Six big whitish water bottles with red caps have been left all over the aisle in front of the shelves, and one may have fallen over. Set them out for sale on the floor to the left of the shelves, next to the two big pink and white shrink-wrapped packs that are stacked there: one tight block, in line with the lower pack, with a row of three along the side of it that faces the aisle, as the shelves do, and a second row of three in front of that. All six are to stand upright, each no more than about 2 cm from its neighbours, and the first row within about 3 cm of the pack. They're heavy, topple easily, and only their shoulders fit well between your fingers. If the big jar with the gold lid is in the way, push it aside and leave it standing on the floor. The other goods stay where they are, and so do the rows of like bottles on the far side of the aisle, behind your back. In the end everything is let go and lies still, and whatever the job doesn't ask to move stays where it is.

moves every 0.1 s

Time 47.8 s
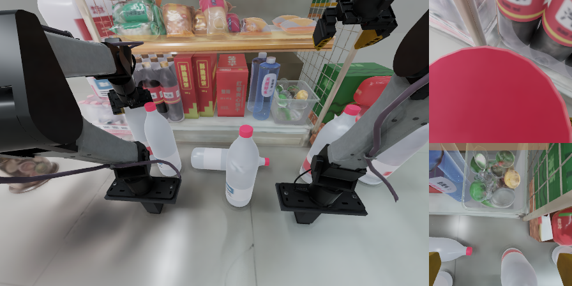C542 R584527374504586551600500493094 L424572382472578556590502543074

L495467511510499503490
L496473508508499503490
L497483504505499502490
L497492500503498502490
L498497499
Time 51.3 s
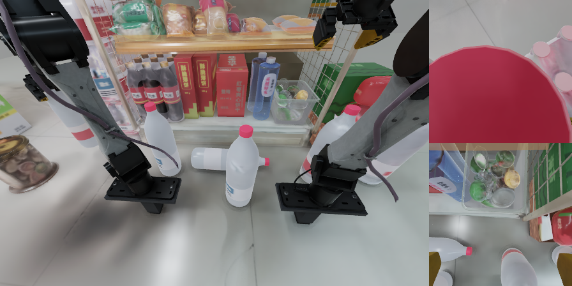C542 R584527374504586551600500493094 L348561395445574540560501580074

L474493532503509498490
L483498528503509499490
L490505523504509499490
L498515516503508498490
L502522512503507498490
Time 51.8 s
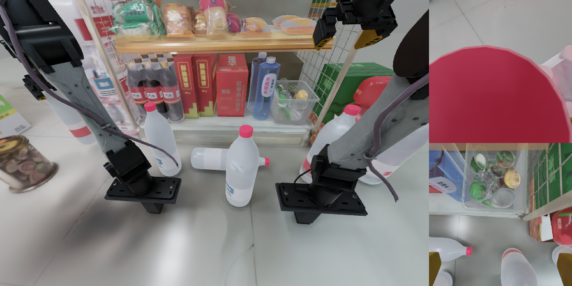C542 R584527374504586551600500493094 L340564402446573542562501578074

L505526508502506498490
L508531505502506497490
L512538502500506495490
L514543500498506494490
L514541500498506493490
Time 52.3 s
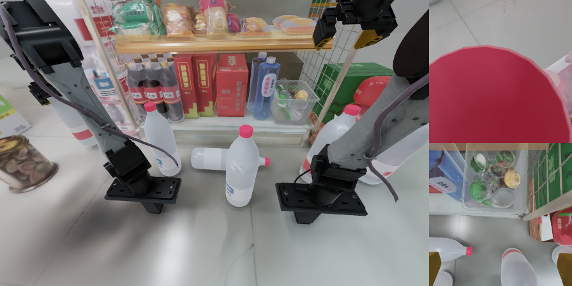C542 R584527374504586551600500493094 L338571404444571544562500578074

L514535500499506494490
L513527501500506495490
L512519502501506496490
L511515503501506496490
L512513503500506496490
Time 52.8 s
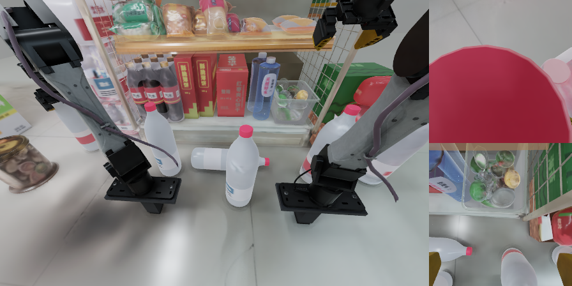C542 R584527374504586551600500493094 L338575403445571543562500578074

L512514502500506495490
L512514502500506495490
L512514502500506495516
L512514501500505496516
L511513500500504496514
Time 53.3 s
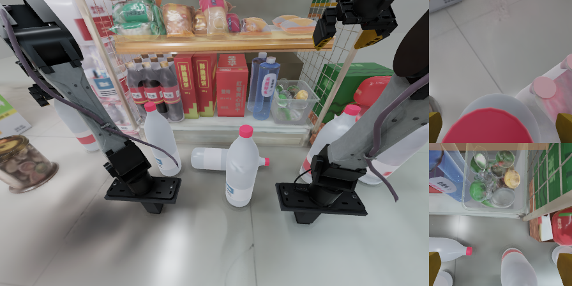C542 R584527374504586551600500493094 L337568406442564550565499576089

L516533493494503490500
L514548492491502488500
L511547492491501489500
L505537490491498492500
L500521488492496495500
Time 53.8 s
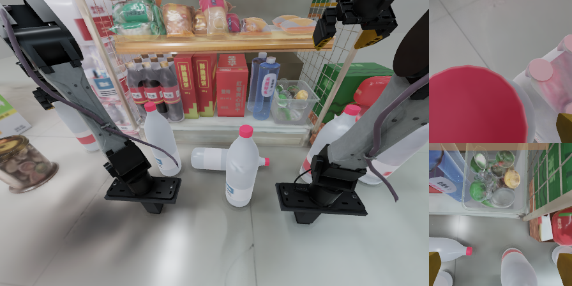C542 R584527374504586551600500493094 L341575404448571548566498575089

L497506492495496499500
L495499495498497501500
L495497497499497502500
L495497498499497502500
L495497497499497502500
L495497498499498502500
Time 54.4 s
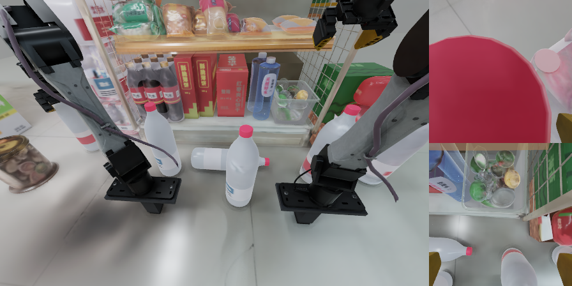C542 R584527374504586551600500493094 L341576403449573545565499576089

L496497499
L497497499
L497497500
L498497501
L498497501
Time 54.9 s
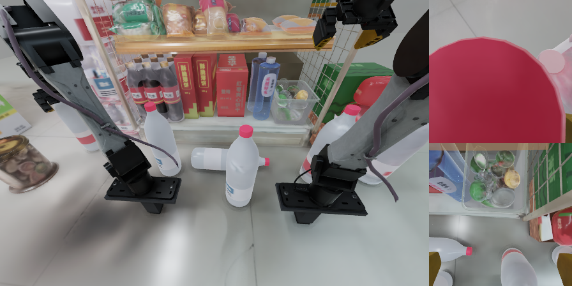C542 R584527374504586551600500493094 L340576403447573544565500576089

L499498501
L499498501
hold
hold
hold
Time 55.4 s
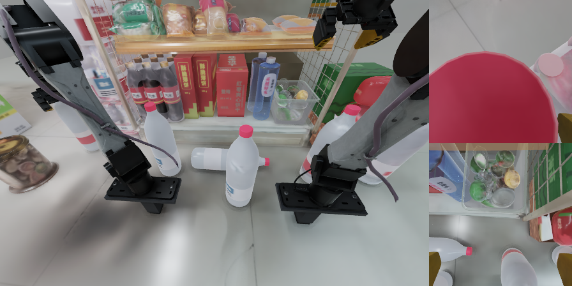C542 R584527374504586551600500493094 L340575403447572544565500576089

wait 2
L503493498
L505485496
L510464492
L514442489
L519423486504500505500
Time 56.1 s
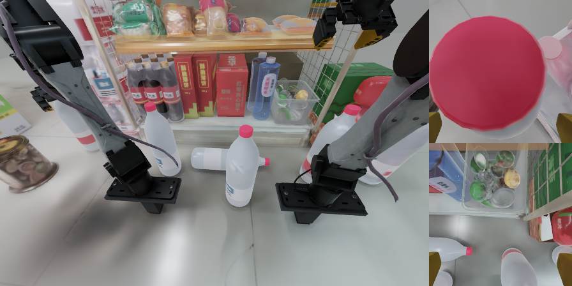C542 R584527374504586551600500493094 L344571399452578540564500576089

L522412485506500507500
L530432484505501506500
L535456484504502505500
L535478484502503502500
L542496482500503500500
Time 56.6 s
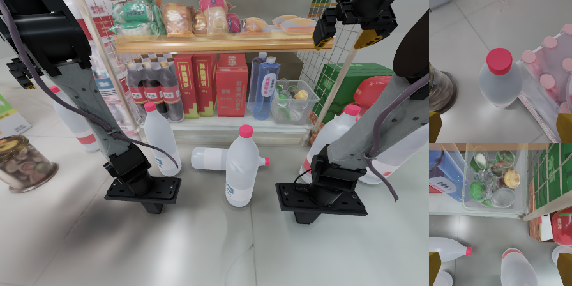C542 R584527374504586551600500493094 L353549392447572545565500576089

L546503484499505499500
L545502486500505499500
L544498485500505500500
L546500483500505500500
L544502485500505500500
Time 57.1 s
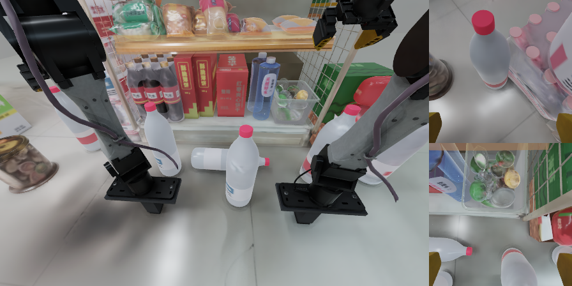C542 R584527374504586551600500493094 L369548385449572547568500573089

L545502484500506500500
L546504483499506499500
L544505484499506499500
L543504484500507500500
L544506483499507499500
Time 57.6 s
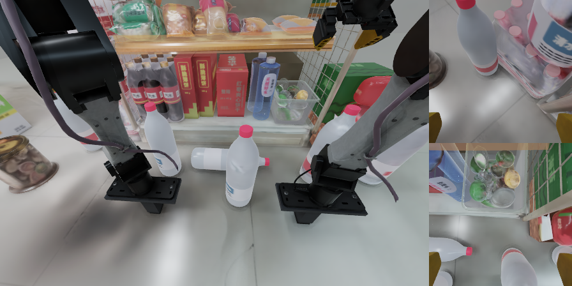C542 R584527374504586551600500493094 L384547378452572551573500568089

L542507483499507499500
L542506484500508500500
L543508483499509499500
L543508483499509499500
L542508484499510500500
